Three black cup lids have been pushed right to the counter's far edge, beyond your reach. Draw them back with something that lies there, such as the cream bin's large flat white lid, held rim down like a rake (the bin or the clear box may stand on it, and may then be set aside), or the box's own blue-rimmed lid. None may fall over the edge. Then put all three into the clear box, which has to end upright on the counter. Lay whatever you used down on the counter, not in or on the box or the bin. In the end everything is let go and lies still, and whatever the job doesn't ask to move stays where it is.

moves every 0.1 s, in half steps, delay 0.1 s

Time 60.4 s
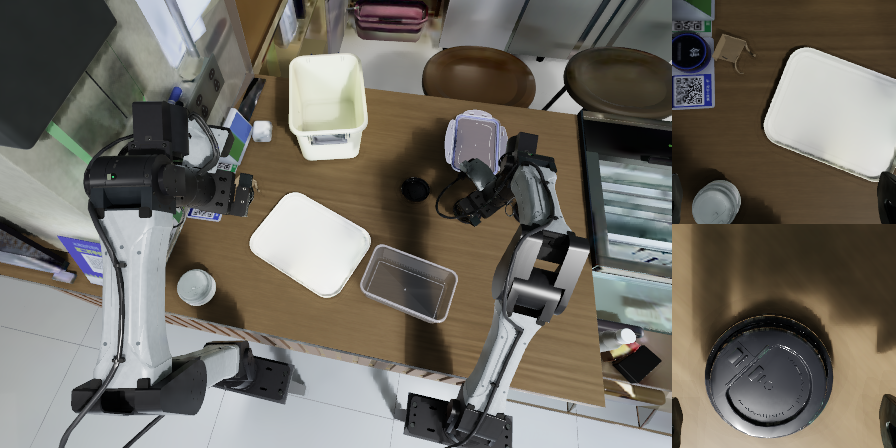C564 R578708361484596523579499561098 L444645338511588547598500479098

R490552494490498500495
R490552496490498500490
R490552496490498500490
R492544494490498500490
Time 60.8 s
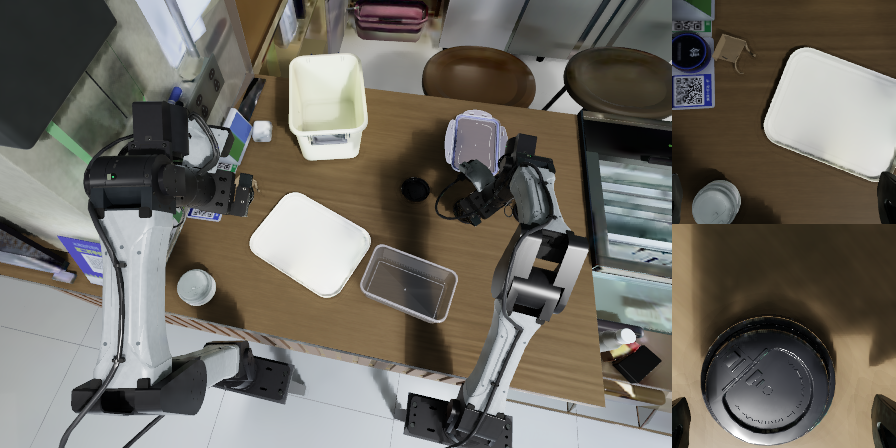C564 R578712361483596521579500561086 L444645338511588547598500479098

R494524498494498500490
R498506502500500498490
R498504500500500500490
R498504500498500500490
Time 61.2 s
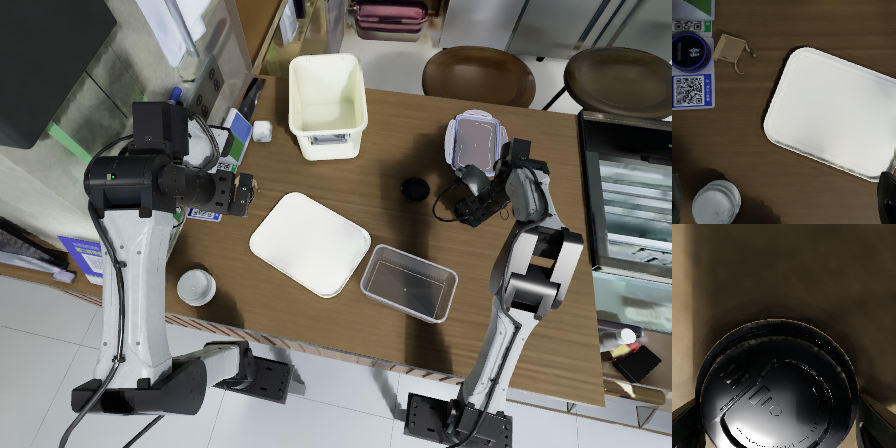C564 R577714361483597519579501562072 L444645338511588547598500479098

R498504498498500500490
R498504500498500500490
R500504500500500500495
R500504500500500500495
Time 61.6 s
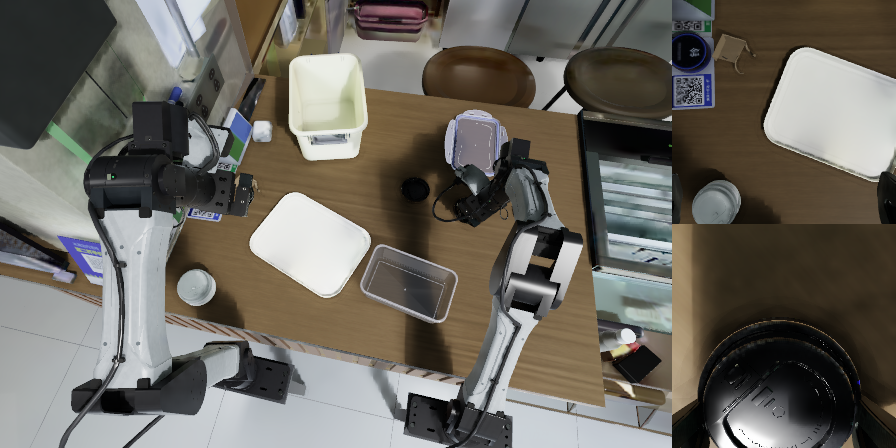C564 R577714361483597519579501562071 L444645338511588547598500479098

R498474500502500500495
R498444502506500498505
R492402496510506498500
R486360493514512495500
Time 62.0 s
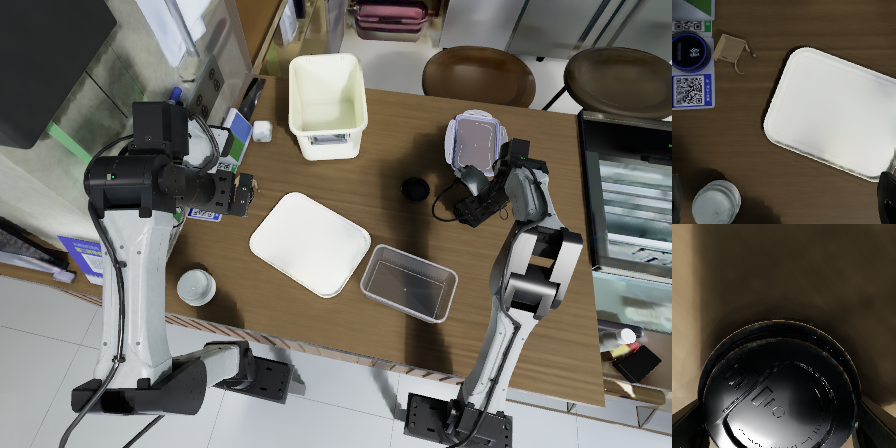C564 R576714359482597516579504561071 L444645338511588547598500479098

R475340481516524493500
R486360495520522493500
R479378477514530493500
R472398451504542496500
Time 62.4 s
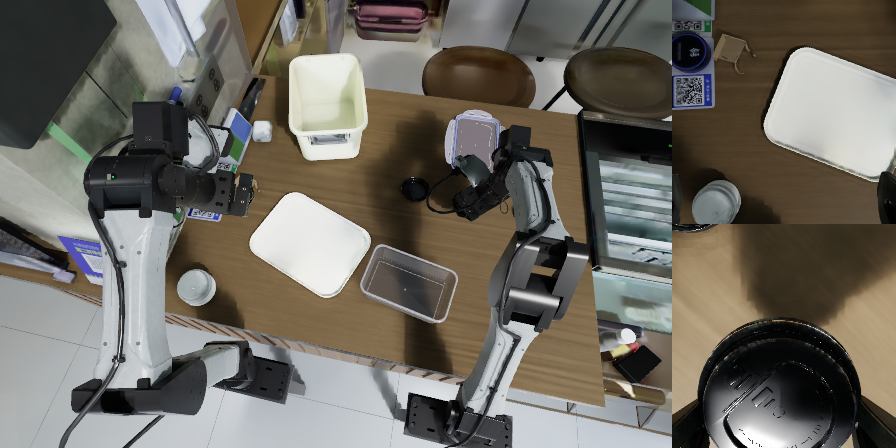C564 R571697357486597521584500554071 L444645338511588547598500479098

R461394434500550496500
R455392436510552498500
R457402440516552497500
R467424448514546497500
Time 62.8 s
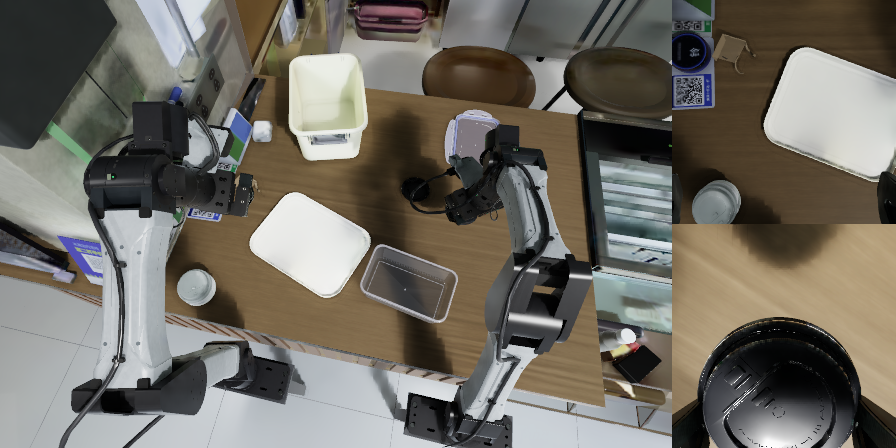C564 R562687346491598519594502534071 L444645338511588547598500479098

R467452448512546499500
R465474444512546499500
R463480438510544500500
R461478440512544501500
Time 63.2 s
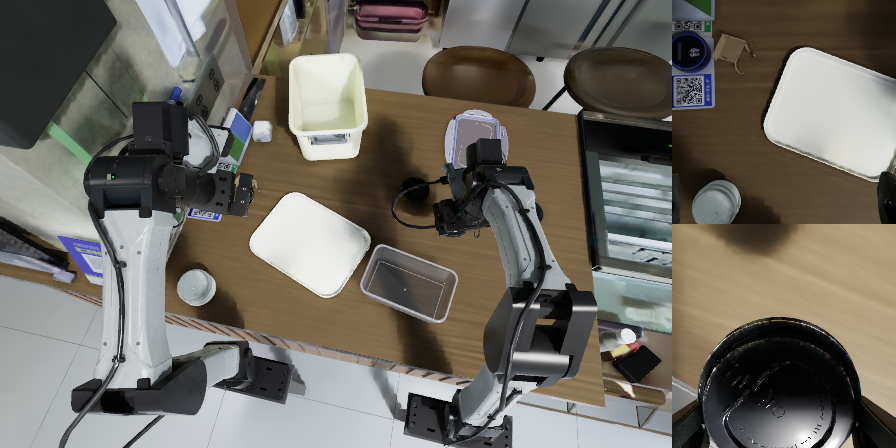C564 R553687336495598520599501516071 L444645338511588547598500479098

R461476442514546501500
R463478442512546499500
R461480442512546499500
R461484442514548499500
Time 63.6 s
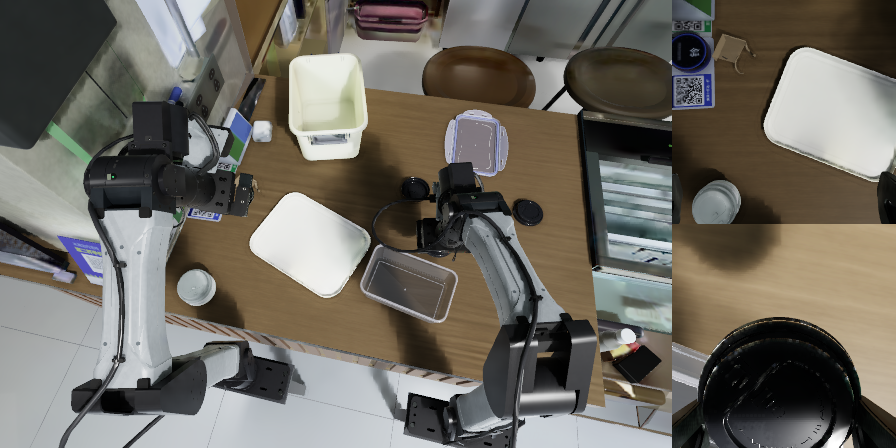C564 R544688326500598521600501497071 L444645338511588547598500479098

R465486444514546499500
R472486453512544499500
R480486465512540499500
R487486471512534497500
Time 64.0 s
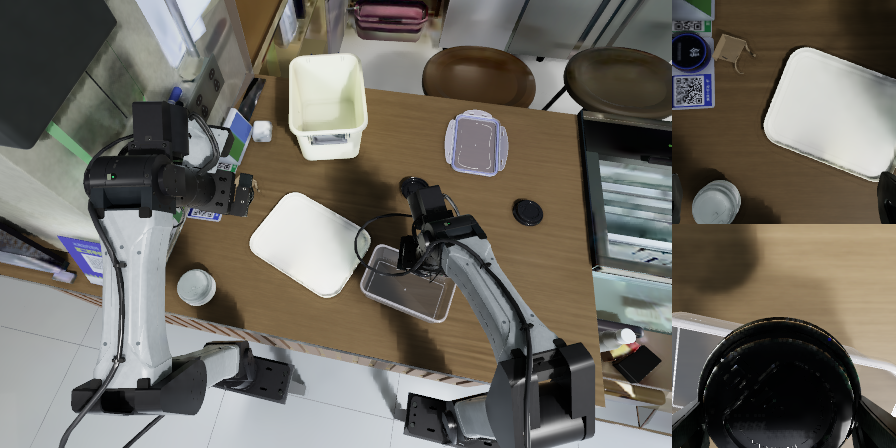C564 R536690318504598520598500480071 L444645338511588547598500479098

R491484476512528497500
R495482482512524497500
R499480484512520499500
R504480490512516499500
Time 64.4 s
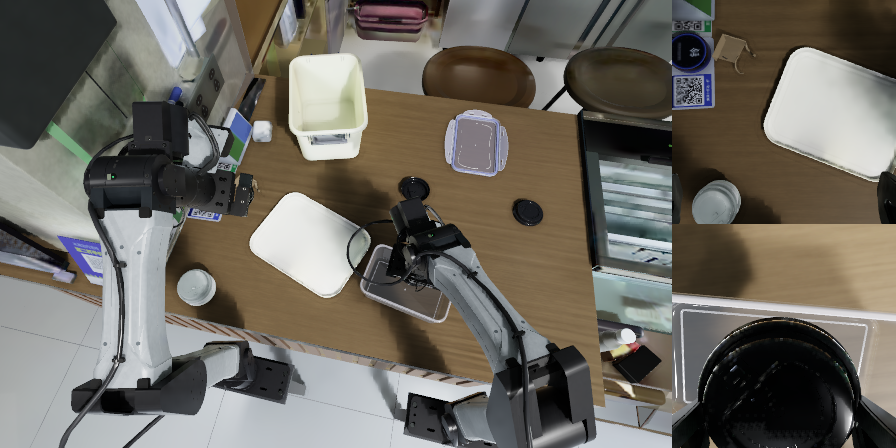C564 R532692314508598520595499470071 L444645338511588547598500479098

R506478490510512500500
R504480490510512498500
R501482488510510498500
R501482488510510498500
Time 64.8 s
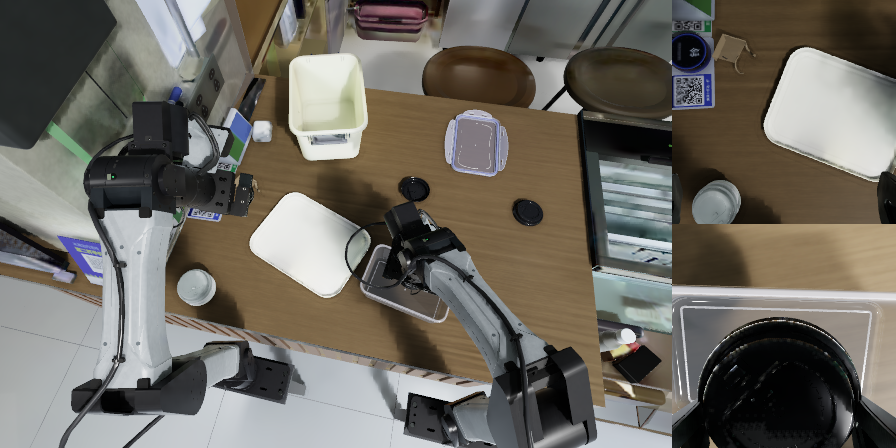C564 R531692313509598520594498466071 L444645338511588547598500479098

R506480490510510498500
R508478496510508500500
R510476498510506500500
R510476500510504500500
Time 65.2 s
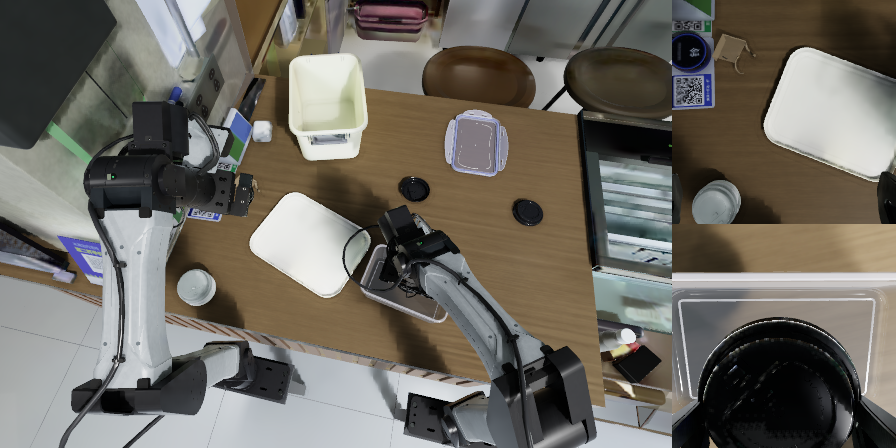C564 R530693312510598519593498463071 L444645338511588547598500479098

R510476500510502500500
R510476502512502499500
R510476502512502499500
R510480502508502498500
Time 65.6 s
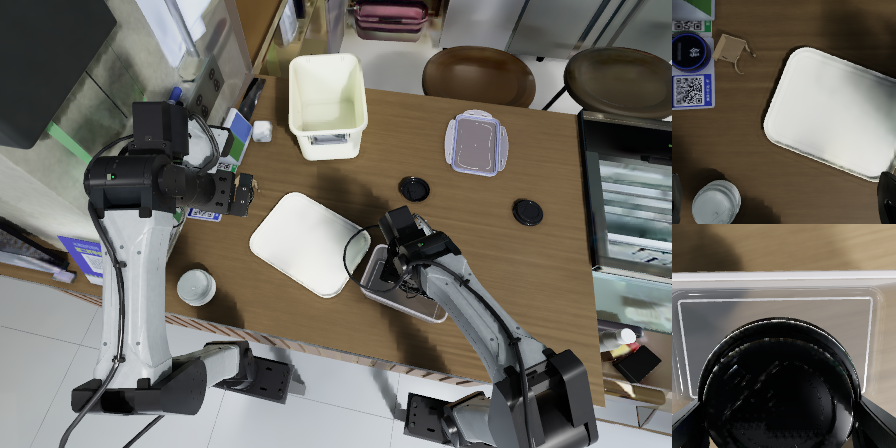C564 R530691311510597521592499462071 L444645338511588547598500479098

R508492500
R504498502
hold
hold
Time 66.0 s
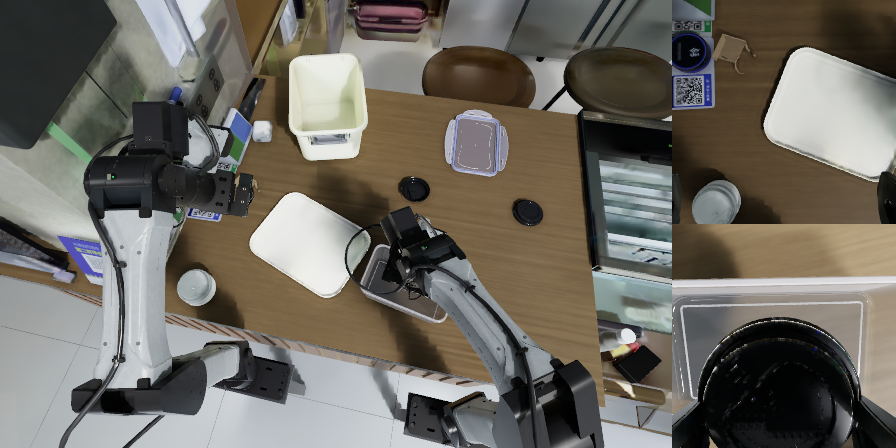C564 R531690311511597523592498461071 L444645338511588547598500479098

hold
R500512500
R498524500
R496552498
R494574500
R496564496
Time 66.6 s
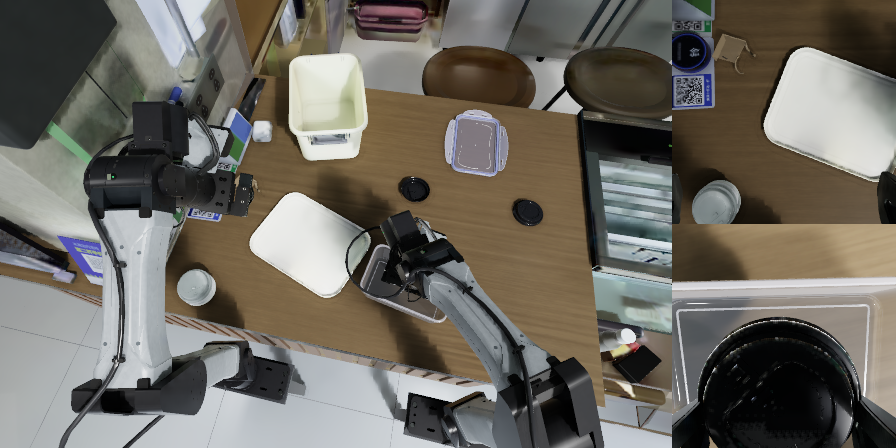C564 R531696312510596525592501461071 L444645338511588547598500479098

R496572492494498498500
R494576496
R496576492494496498500
R497568488492498496500
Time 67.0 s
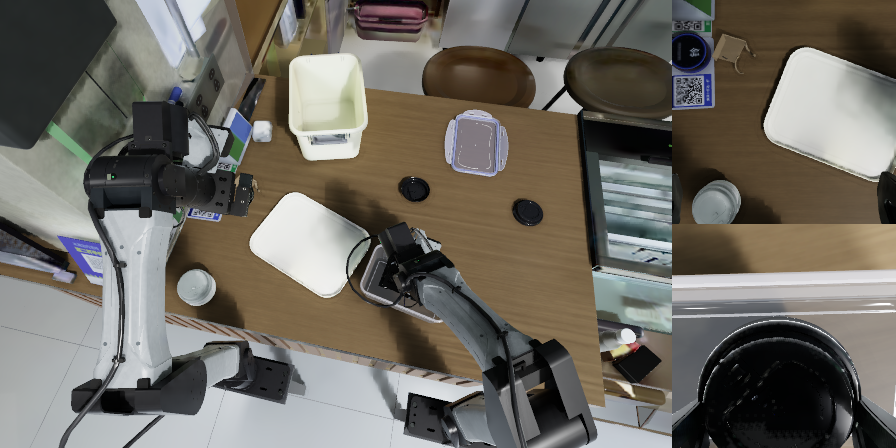C564 R531706312510596525592500461071 L444645338511588547598500479098

R498546492494498498500
R498532494
R498522496
R496516498
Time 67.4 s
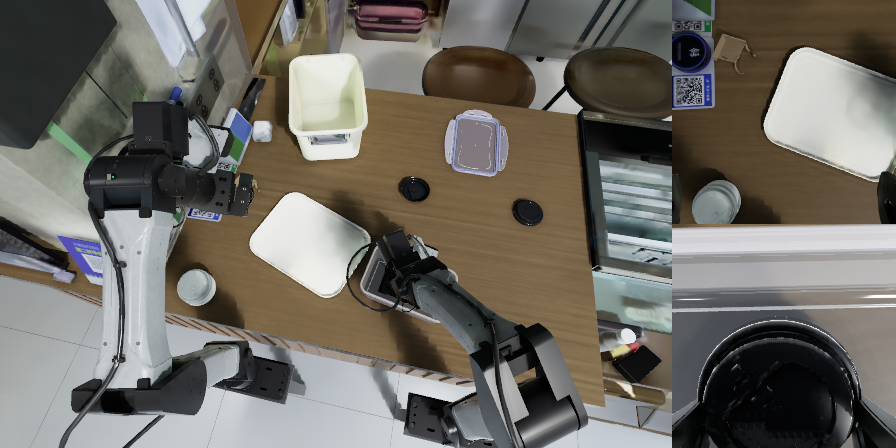C564 R531711311511596524592499461071 L444645338511588547598500479098

R498516496496498500528
R498514498498498500528
R498514498498498500516
R498514496
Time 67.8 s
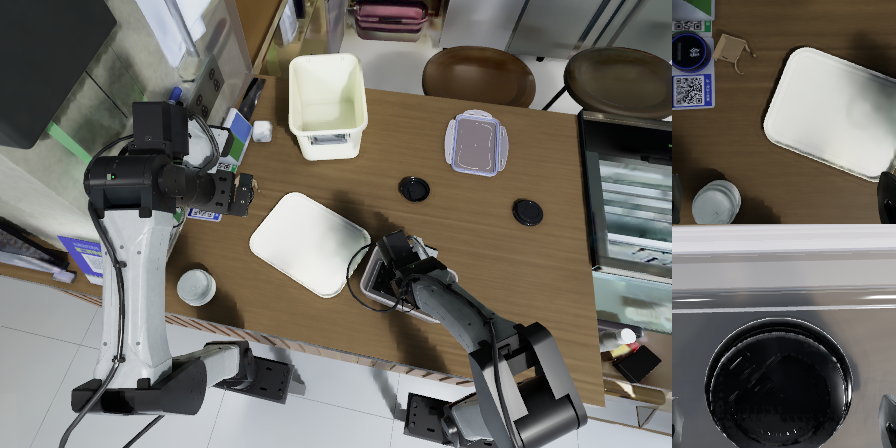C564 R531711311511596524592500461098 L444645338511588547598500479098

R498512496
R498508496
R496492500
R496480500
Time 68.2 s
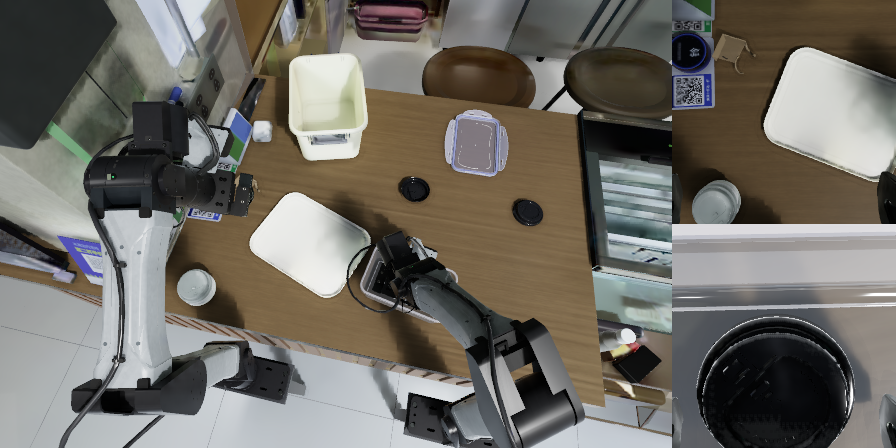C564 R531712311511597523592499462098 L444645338511588547598500479098

R496442502
R492404510
R500378536512498505500
R510376550516498507500
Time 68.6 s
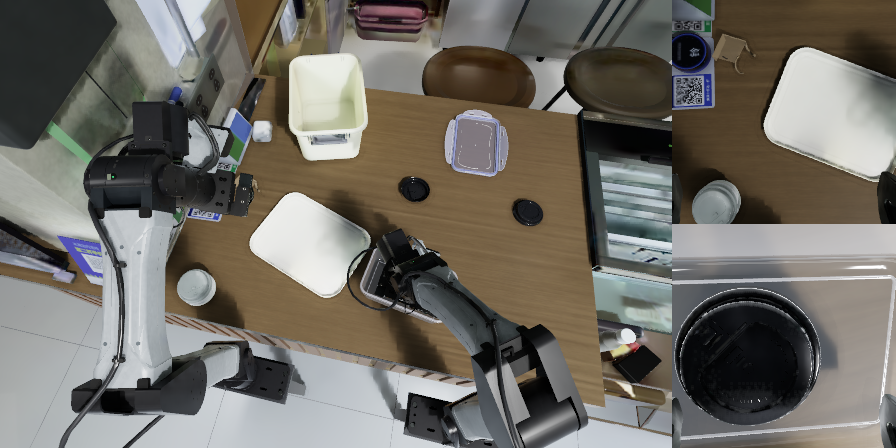C564 R532704309513597518592495462098 L444645338511588547598500479098

R537408552512498507500
R559438555508498506500
R565454553506496506500
R565464553504494504500
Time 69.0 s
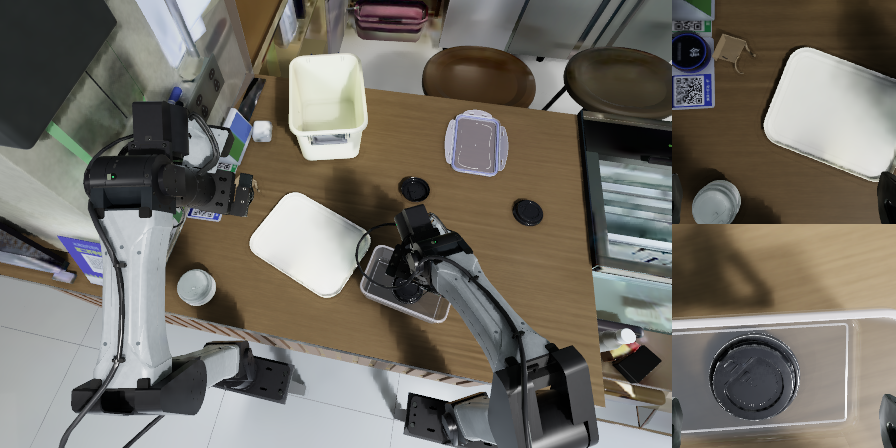C564 R540694316512597521591497459098 L444645338511588547598500479098

R565472553502492504500
R569480551500492504500
R548480540502490504500
R548482540502490504500
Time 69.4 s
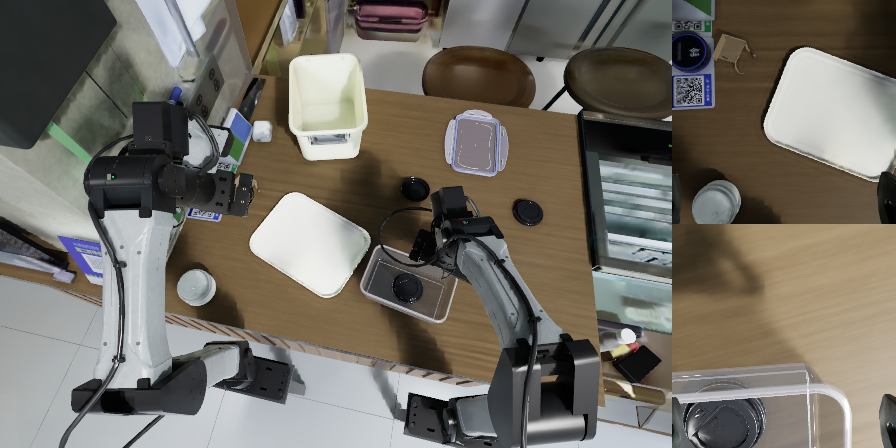C564 R552693322512597519591497459098 L444645338511588547598500479098

R554484545502490504500
R571486555504494504500
R550488542504494502500
R550488544504492504500
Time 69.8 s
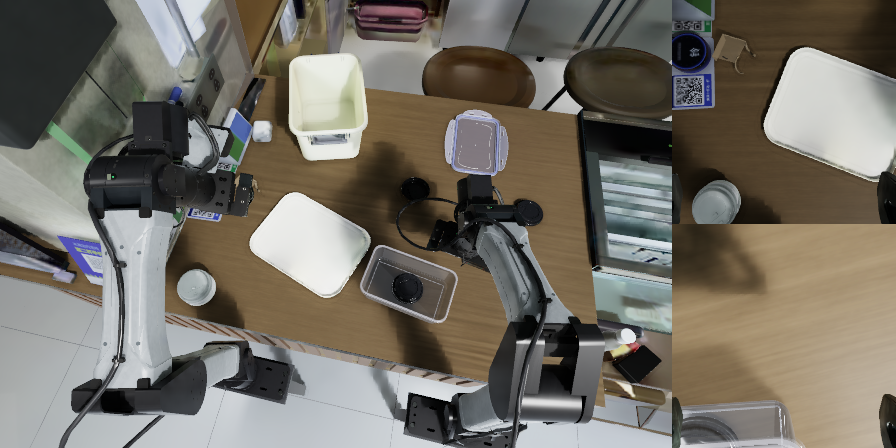C564 R561694327511598518591497459098 L444645338511588547598500479098

R557488551506492504500
R575490558508494502500
R554490543506494502500
R554490545506494502500
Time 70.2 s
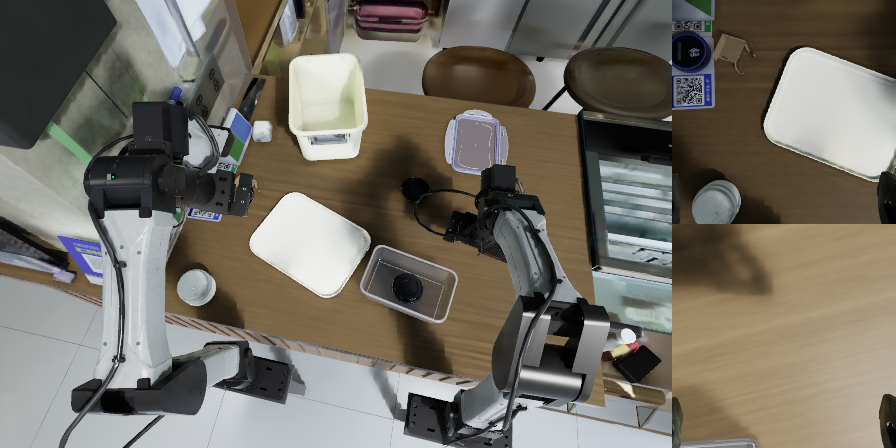C564 R571695333511598518592497460098 L444645338511588547598500479098

R561488551508494504500
R575492554508496504500
R556492541506496502500
R554492541506494502500
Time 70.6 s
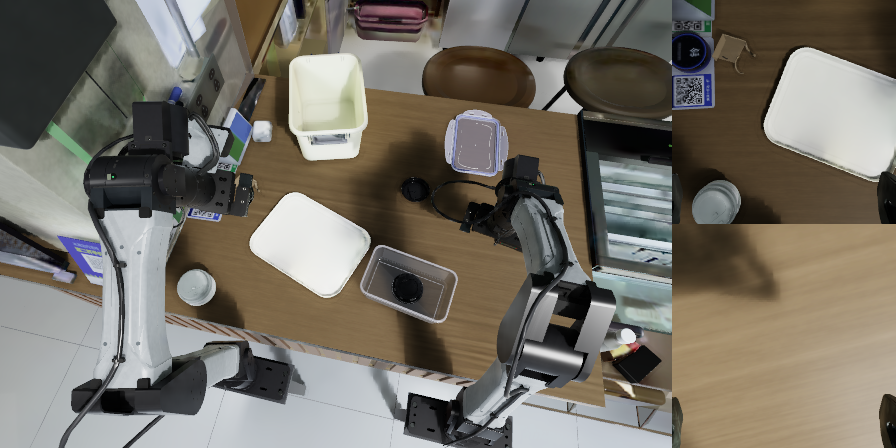C564 R581696339511598519591498460098 L444645338511588547598500479098

R560490549506494502500
R577492554506494502500
R560494537504496502500
R558496537504494502500
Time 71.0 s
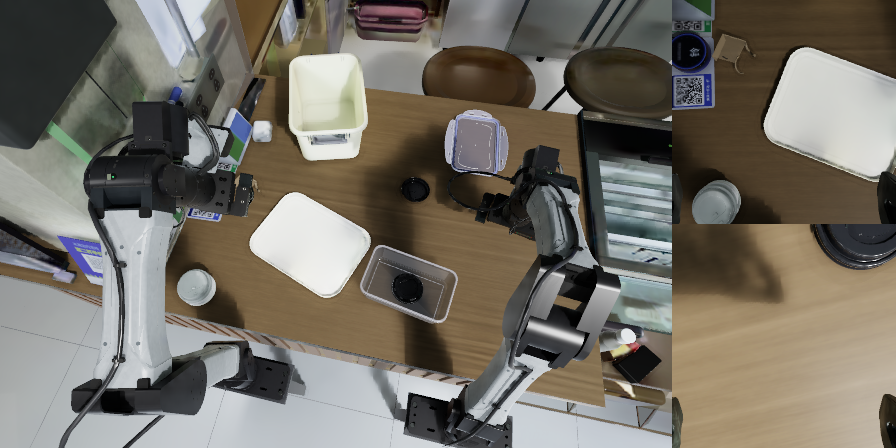C564 R590698346511597519592498460098 L444645338511588547598500479098

R562496543506494504500
R575498552508496502500
R558500535506496502500
R550500532504496502500
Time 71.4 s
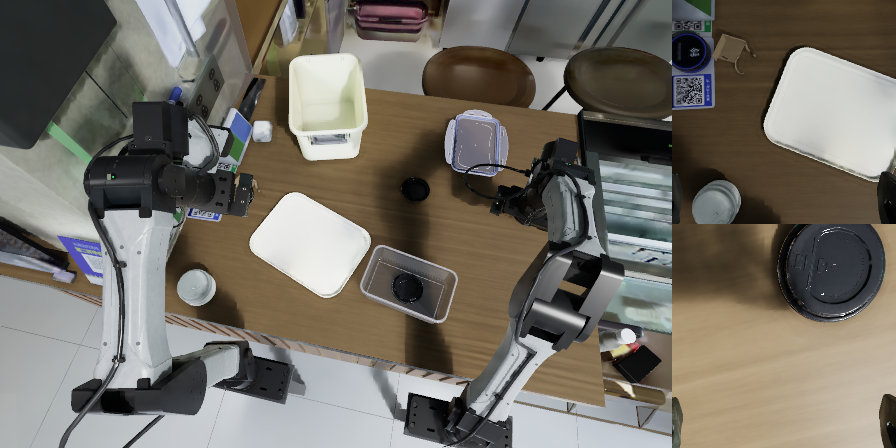C564 R600700351511597520592498461098 L444645338511588547598500479098

R541498530506496504500
R546498532508496502500
R543500524506498502500
R535498520
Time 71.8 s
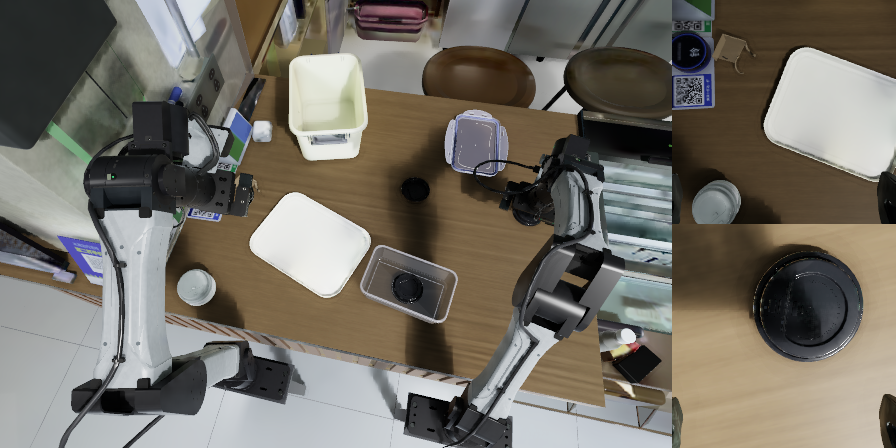C564 R605702355511597520592498461098 L444645338511588547598500479098

R529496519
R523494515504498504500
R523492515504498504500
R525494515506498502500
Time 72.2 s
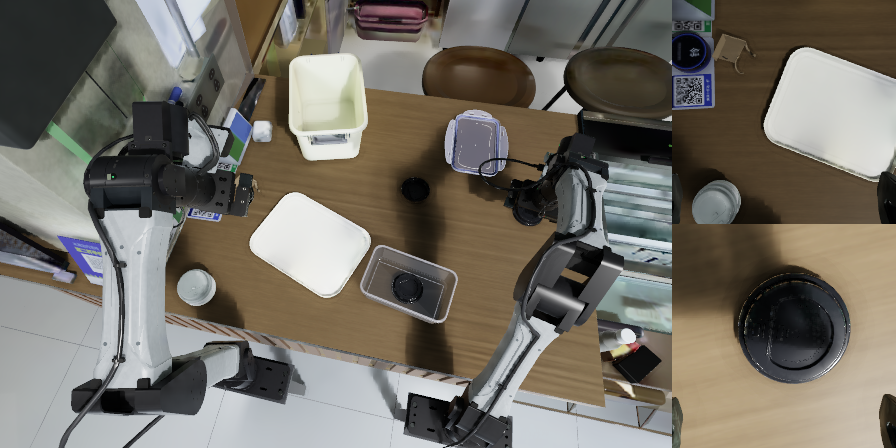C564 R608703357510597520592498462098 L444645338511588547598500479098

R525496515506498502500
R525496513506498502500
R523494513506498502500
R516492509
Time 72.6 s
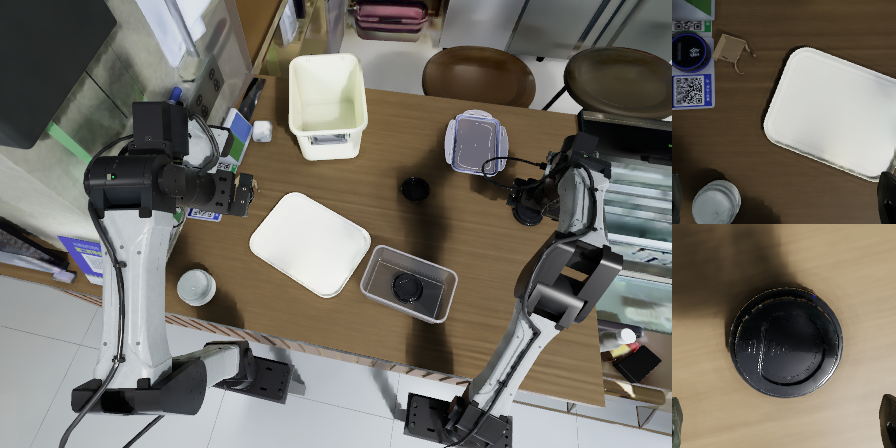C564 R610704358510597521592498462098 L444645338511588547598500479098

R512490507
R512490505
R512490505
R510490506
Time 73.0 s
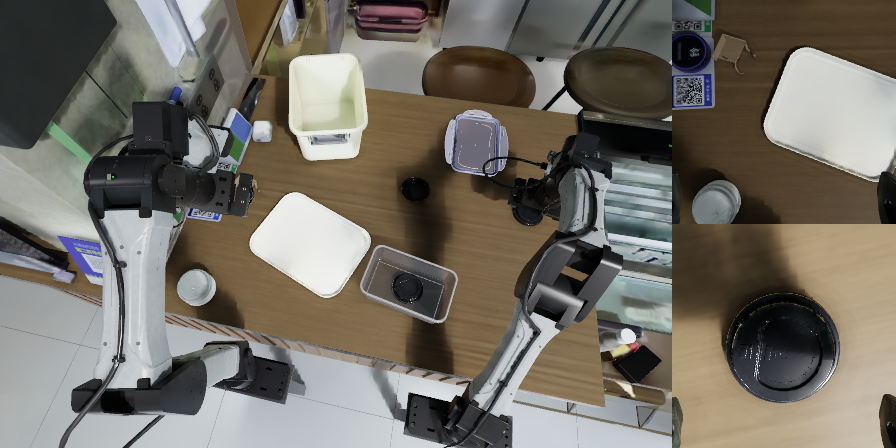C564 R611703359510597521593498462098 L444645338511588547598500479098

R508492504
R504496502
hold
hold
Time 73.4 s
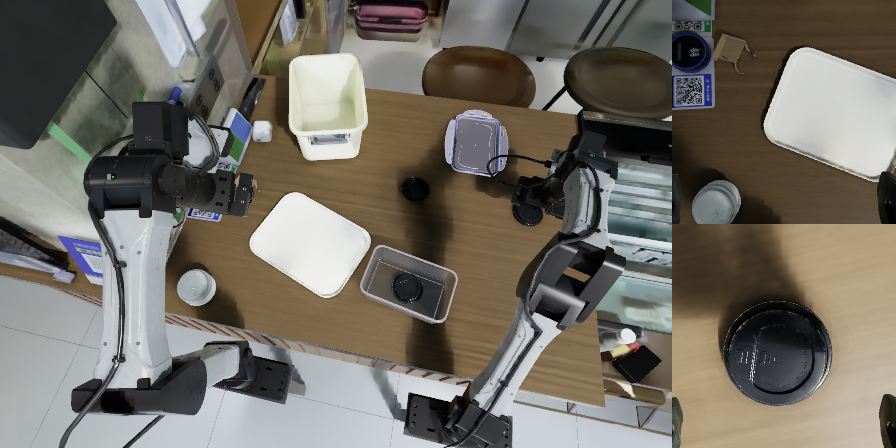C564 R612702359509597523593500463098 L444645338511588547598500479098

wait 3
R502504500
R502510502
R502524504
R502538508
R500548506
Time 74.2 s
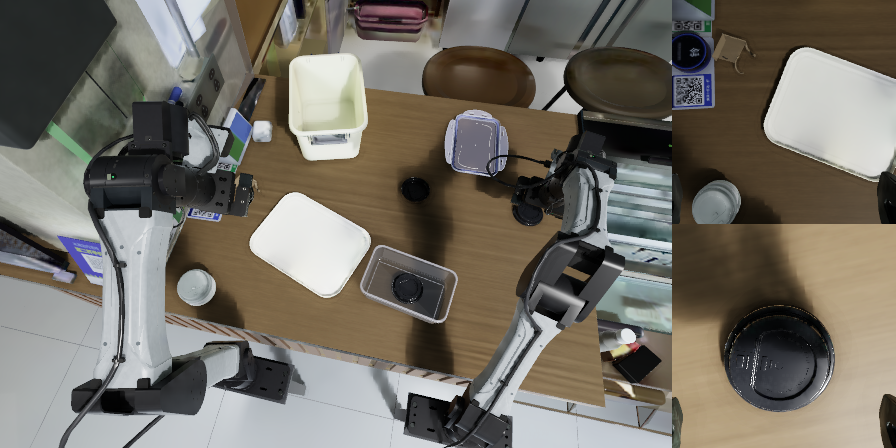C564 R612704361510596524593500463098 L444645338511588547598500479098

R498558502
R494558496494500502500
R494554494492500504500
R494544492494500502500
